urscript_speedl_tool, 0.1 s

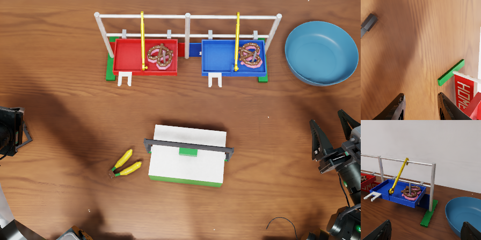R 292 665 233, -33 5 94, 94 -1 33, 59. L -372 748 275, 6 75 66, 20 -65 73, 29. Camera 901, -1 94 33, 100 1 0

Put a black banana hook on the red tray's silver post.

speedl(in_tool([0.009, 0.003, 0.001, -0.03, 0.02, -0.04]), a=5) # right
rq_move(89) # right
speedl(in_tool([0.048, -0.047, 0.032, 0.35, -0.03, -0.58]), a=5) # left
rq_move(176) # left
